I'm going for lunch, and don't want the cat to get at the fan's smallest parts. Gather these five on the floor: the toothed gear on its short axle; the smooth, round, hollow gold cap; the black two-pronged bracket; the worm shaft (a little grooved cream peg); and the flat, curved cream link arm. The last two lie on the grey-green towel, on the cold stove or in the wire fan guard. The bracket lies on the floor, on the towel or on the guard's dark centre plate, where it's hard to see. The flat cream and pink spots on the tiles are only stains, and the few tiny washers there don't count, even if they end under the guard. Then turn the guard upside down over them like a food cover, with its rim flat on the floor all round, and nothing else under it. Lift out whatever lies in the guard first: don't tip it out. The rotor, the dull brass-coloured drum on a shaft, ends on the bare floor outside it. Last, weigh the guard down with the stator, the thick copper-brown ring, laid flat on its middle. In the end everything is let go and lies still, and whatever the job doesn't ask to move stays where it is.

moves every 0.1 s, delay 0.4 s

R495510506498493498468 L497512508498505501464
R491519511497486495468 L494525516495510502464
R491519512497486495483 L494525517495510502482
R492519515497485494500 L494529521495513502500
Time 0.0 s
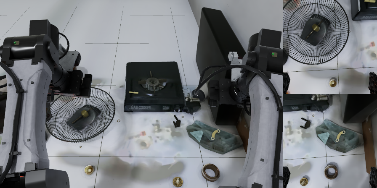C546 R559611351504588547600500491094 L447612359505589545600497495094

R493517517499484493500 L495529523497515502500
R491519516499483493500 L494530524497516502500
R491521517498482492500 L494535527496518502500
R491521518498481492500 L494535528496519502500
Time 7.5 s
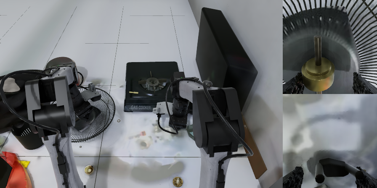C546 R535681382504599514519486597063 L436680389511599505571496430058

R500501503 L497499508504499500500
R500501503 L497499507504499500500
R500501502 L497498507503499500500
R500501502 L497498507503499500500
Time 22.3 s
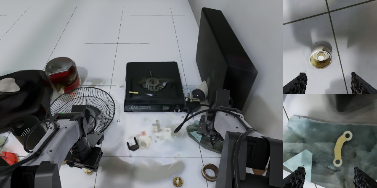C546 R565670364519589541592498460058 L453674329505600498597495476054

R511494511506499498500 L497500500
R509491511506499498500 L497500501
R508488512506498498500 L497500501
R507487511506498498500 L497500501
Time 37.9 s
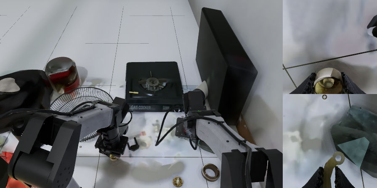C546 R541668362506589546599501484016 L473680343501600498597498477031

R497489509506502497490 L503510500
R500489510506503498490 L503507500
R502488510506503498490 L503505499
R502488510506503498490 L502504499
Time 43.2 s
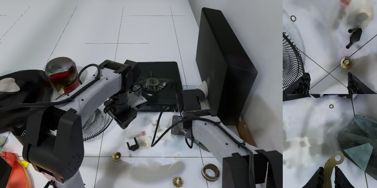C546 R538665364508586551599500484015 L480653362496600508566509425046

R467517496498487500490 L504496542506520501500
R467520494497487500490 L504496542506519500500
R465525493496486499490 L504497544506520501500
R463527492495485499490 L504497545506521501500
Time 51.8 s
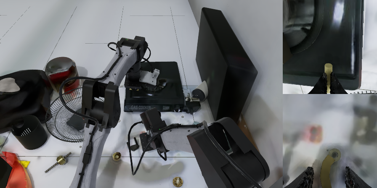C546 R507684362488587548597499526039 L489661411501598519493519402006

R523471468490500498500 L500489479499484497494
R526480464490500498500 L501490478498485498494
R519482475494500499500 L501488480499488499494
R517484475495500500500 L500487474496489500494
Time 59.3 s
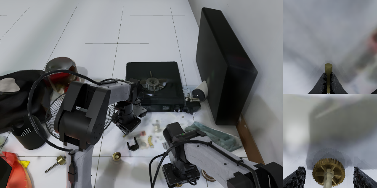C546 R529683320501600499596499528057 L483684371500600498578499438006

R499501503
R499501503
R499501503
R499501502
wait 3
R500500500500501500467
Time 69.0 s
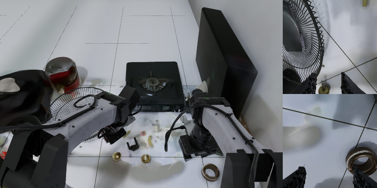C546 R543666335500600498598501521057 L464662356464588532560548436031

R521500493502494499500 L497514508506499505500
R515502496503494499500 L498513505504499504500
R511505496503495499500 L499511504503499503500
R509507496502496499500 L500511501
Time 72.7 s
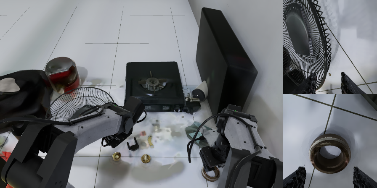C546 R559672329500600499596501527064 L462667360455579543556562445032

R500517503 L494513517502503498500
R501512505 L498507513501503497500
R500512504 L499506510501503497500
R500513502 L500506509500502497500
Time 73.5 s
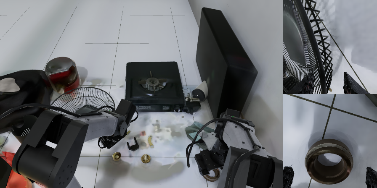C546 R559677329500600501596500527085 L456676365453577543555563446037

R500512501 L500507505499502497500
R499509501 L501505504499502496500
R499507501 L502504503499502496500
R499506500 L502503502499502496500
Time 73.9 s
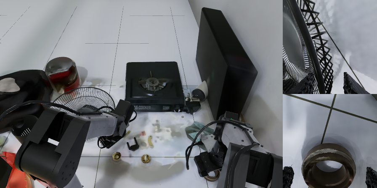C546 R559680329500600500596500527085 L455678366453577543555564446037

R499506499 L502503502499501497500
R499506498 L501503501499501497500
R499505498 L501503502499501497500
R499504498 L501503502499501497500
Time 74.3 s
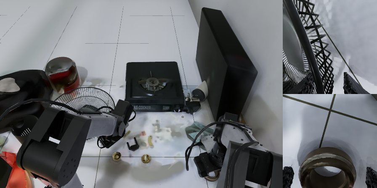C546 R559682330501600501596499527085 L454679367453577543555564446037

R499503499 L501502501499501497500
R499503499 L501502501499501497500
R499503499 L501503501499501497500
R499503499 L501503501499501497500
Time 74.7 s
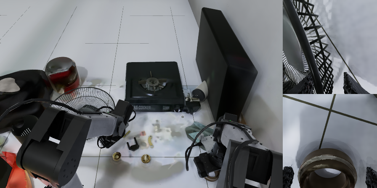C546 R559682330500600500596500527085 L454679367453577543555564446037

R499503499 L501502501499501497500
R499503499 L501502501499501497500
L501502502499501497500
L501502501499501497500
L501502501499501497500
L501502502499501497500
L501502501499501497500
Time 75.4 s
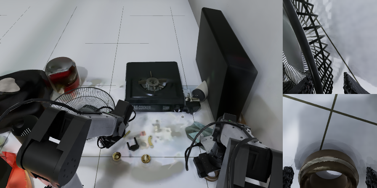C546 R559683330500600499596500527085 L454679367453577543555564446037

L501502501499501497500
L501502502499501497500
L501502501499501497500
L501502501499501497500
L501502501499501497500
L501502502499501497500
L501502501499501497500
L502502501499501497500
R500500500500500500463 L502502501499501497463
R500499500500500500463 L502501501499501498463
R500499500500500500481 L501501502499501498486
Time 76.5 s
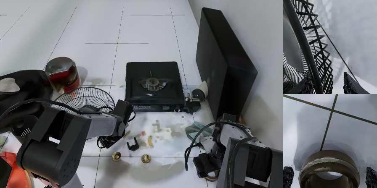C546 R559683330500600499596500527085 L454679367454577543555563446037

R500499500500500500490 L500497504501501500490
R500500500500500500490 L500497504501501500490
R500499500500500500490 L500497504501501500490
L500497504
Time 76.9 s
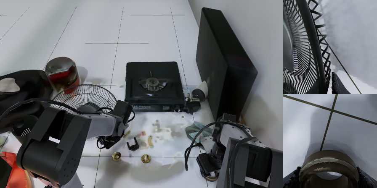C546 R559683330500600499596500527060 L455681367456579542556561444010

L500497504
L500497504
L500497504
L500497504
L500497503
L501497503
L501497503
L501497503
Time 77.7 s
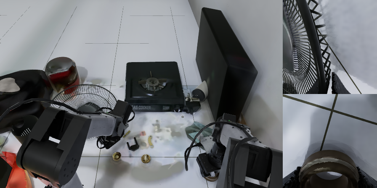C546 R559683330500600499596500527060 L455681367456579542556561444010

L501497502
L501497503
L501497503
L501497503
L501497503
L501497503
L501497503
L501497502
L501497502
L501497502
L501497502
L500497502
L501497502
L501497502
L501497502
L501497502
R500486500 L504480502502499498491
R501472500 L508462502502499496491
R504454504500503500490 L512440501505498489491
R508441510502506499490 L514424501509497483491
R510451509502507499490 L514428498510496481491
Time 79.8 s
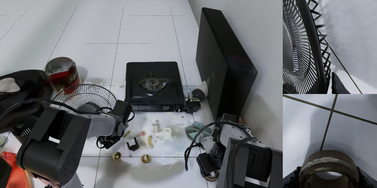C546 R559683329500600499596500527060 L455681367456579542555561443010

R511466504500507500490 L513440495506496482491
R511479499498506501490 L510454492502495483491
R509487499498504501490 L506471492500496488491
R506492502 L508468493501496486491
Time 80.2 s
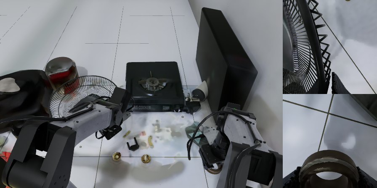C546 R560671333500600500597500525060 L459664369467582546562556445010

R504497501 L511460495503496484491
R504498501 L513449499505496482491
R504497503 L516443501507496480491
R504497503 L517444499506497479491
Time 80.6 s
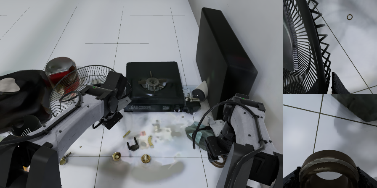C546 R562664334500600499598500520060 L463651368479586547570547446010

R505497504 L517450497504498479491
R505497504 L518452496503498479491
R505497504 L521452496502498478491
R505497504 L520456497501499479491
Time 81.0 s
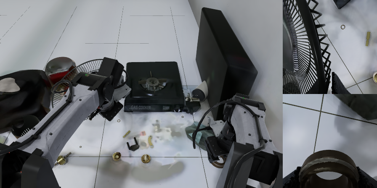C546 R562664333499600498598501520060 L467639367492588547578535448010

R505497504 L522458499500499478491
R504498504 L524460499498500476491
R502499503 L523467499498500479491
L525464499497500477491
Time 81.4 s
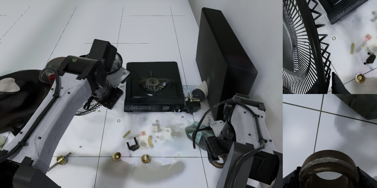C546 R562664333499600498598501520060 L472624366507587549584521450010

L527461498497500475491
L523467500498501478491
L525466499497501476491
L527464497496501474491
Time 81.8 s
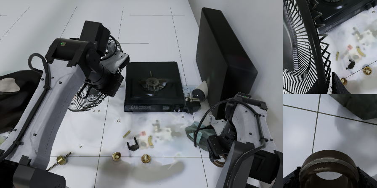C546 R563663333499600499598501519060 L476613366522585547587504451010

L531459498494501471491
L532457497494501469491
L532460495493501468491
L531463493491501467491
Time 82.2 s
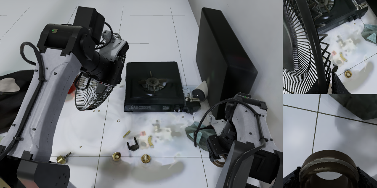C546 R563663334499600498598501519060 L481604366536582545587486454010

L530466493490500467491
L530466493490500467491
L528468494491500467491
L527467495492500467491
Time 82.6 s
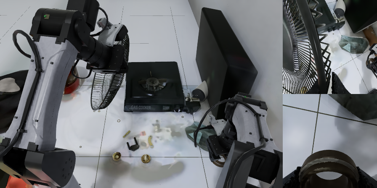C546 R563663334499600499598501519060 L487593365554574541583463458010

L525468496493499467491
L523468494494498466491
L521466491496498466491
L519464490497497466491
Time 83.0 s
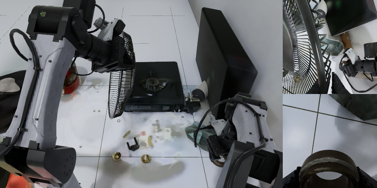C546 R563663334499600499598501519060 L493588363568564535573438471010

L517465490498497467491
L515467491497497467491
L512471492497497468491
L510472492497497469491
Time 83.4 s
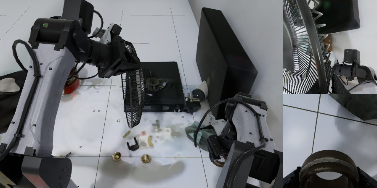C546 R563663334499600499598501519060 L496588362579552533558419489010

L509471493501500476491
L507471492504502481491
L506473491506503485491
L504480489506503486491
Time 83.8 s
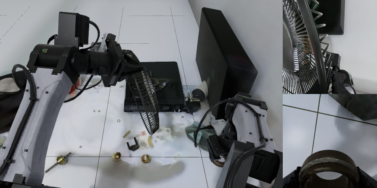C546 R563663334499600499598501519060 L498588361585536538537407506010

L504484487505503487491
L504482488506504490491
L505479490508506492491
L506478491509507494491
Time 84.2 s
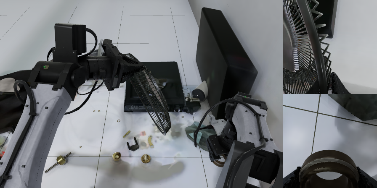C546 R563663334499600499598501519060 L498587360586527543523404514010

L505480491509507495491
L506482491508507495491
L506482491508507495491
L505482491509507495491
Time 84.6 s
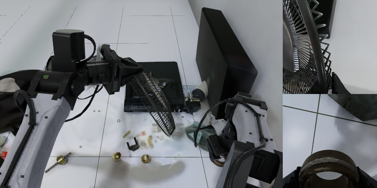C546 R563663334499600499598501519060 L498587360587523544517403517010

L506483490509507495491
L505483490509507496491
L505484490508507496491
L505483490508507496491
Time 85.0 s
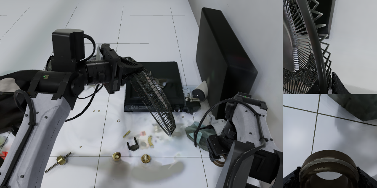C546 R563663334499600499598501519060 L498587360587522545516403517010

L505483490508507496491
L505483490508507496491
L506483490508507496491
L506483490508507496491
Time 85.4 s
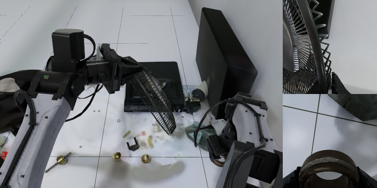C546 R563663334499600499598501519060 L498587360587522545516403517010

L505484491508506496491
L505485491508506497491
L504485491508505497491
L504486492507505497491
L504487492507505497491
L504487492507505497491
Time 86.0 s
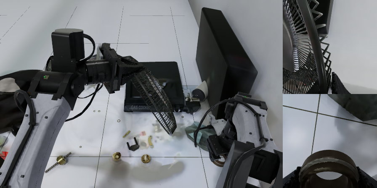C546 R563663334499600499598501519060 L498586359588521544515402516010

L504487492507505497491
L504487492507505497491
L504487493507505497491
L504488493507505497491
L504489494506504498491
L503491495505504498491
L503492496505504498491
L503492496505504498491
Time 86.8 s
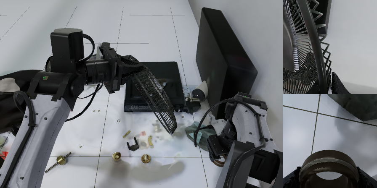C546 R563663334500600499598501519060 L499585359588520543515402514010

L503492496505503498491
L502492497504503498491
L502492497504503498491
L502492496504503499491
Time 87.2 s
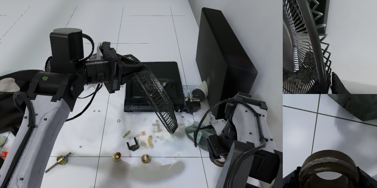C546 R563663334500600499598501519060 L499584358589519542514402513010

L502492497504503499491
L502505496506503496491
L502518495507503494491
L502530495508502491491
L503528496510502490491
L503521497513502489491
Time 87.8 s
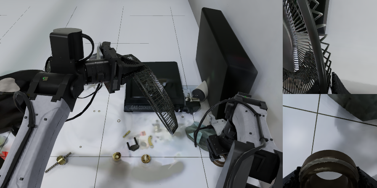C546 R563663334500600499598501519060 L499584358589518542514402513010

L502515497516502489491
L502513496516502490491
L501513495516502492491
L501501495514502494491
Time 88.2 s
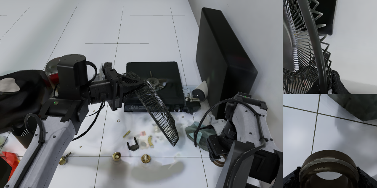C546 R563663334500600499598501519060 L499601357590514542508402516010

L501499496513502496491
L501498497513502498491
L500505497510501498491
L500509498507501499491
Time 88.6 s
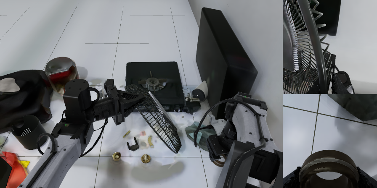C546 R563663334500600499598501519060 L499614356590506543500401513010

L500509500506501499491
L500506501506501499491
L500504501506500499491
L500503500505500499491
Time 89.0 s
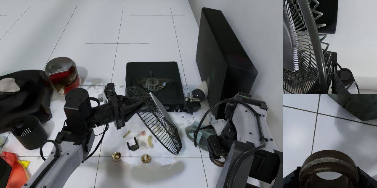C546 R563663334500600499598501519060 L499617355591501542498400506010

L500503500505500499491
L500504501504500500491
L500505501504500500491
L500502501504500500491
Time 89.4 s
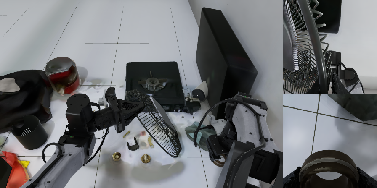C546 R563663334500600499598501519060 L499620355591500541498400505010

L500501501504500500491
L500501501503500500491
L500501501503500500491
L495493502501500504540
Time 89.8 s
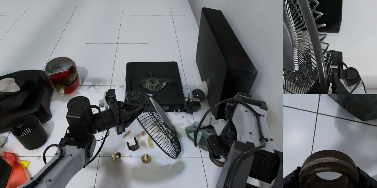C546 R563663334500600499598501519060 L499622355591500541498400505010

L491485504499500508540
L485489500496500513540
L482502495491500516540
L478528487485501518539
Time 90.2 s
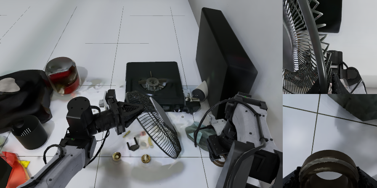C546 R563663334500600499598501519060 L499622355591499541498400504015

L476546482481502520519
L478558479480503519500
L481560476481504517500
L488552477484505512500
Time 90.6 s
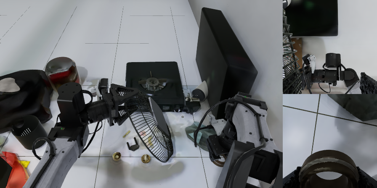C546 R563663334500600499598501519060 L494614356589507544509400499082

L487548477487504507500
L484544479491504504500
L487538481492503501500
L490543479492504499500
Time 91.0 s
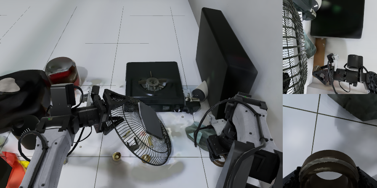C546 R563663334500600499598501519060 L485626354585529544527404510093

L493544476493506497500
L496538478493505495500
L498538478493505494500
L500537478495505493500
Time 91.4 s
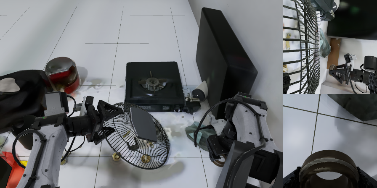C546 R563663334500600499598501519060 L478637352582537544535407513093

L501532480494505492500
L502535481495504492500
L504535482496504492500
L506527483496503492500
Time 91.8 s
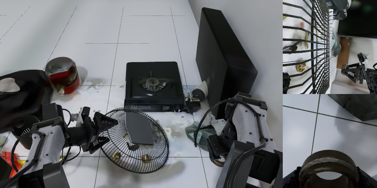C546 R563663334500600499598501519060 L473649350581540543538409514093

L506523486497503493500
L505521489499503493500
L506522489497502493500
L507520488496501492500
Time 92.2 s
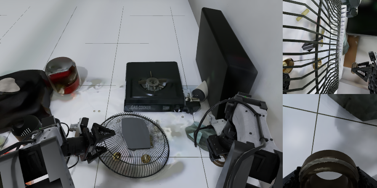C546 R563663334500600499598501519060 L471661347582541541538409516093

L508511488496501495500
L506508489495501496500
L503505487492501499500
L500506484489500502500
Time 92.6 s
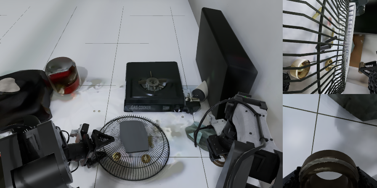C546 R563663334500600499598501519060 L469669346582541540538409514093

R485498503500498500490 L497506482487500505500
R471497507500495500490 L495503480486500506500
R467496508500495500490 L497501481487501505500
R463495508500495500490 L496500481488501502500
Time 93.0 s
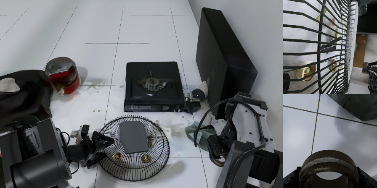C546 R563663334500600499598501519060 L469671346581542540541410513093

R462493508500497500490 L496500479488501499500
R457493508499496500490 L495499478489501497500
R466495504 L500498479490502495500
R468497502497499500490 L502495478490503493500
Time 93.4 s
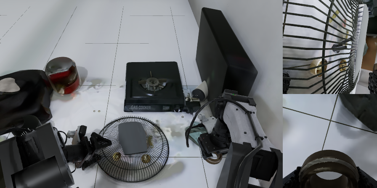C546 R556663336500600499596500526060 L465672345575552540551415516093

R465497501497498500490 L503492477489503492500
R459496504497496500490 L502490476488502492500
R467496502497497500490 L506491476488503491500
R468497502497498500490 L510485477487503491500
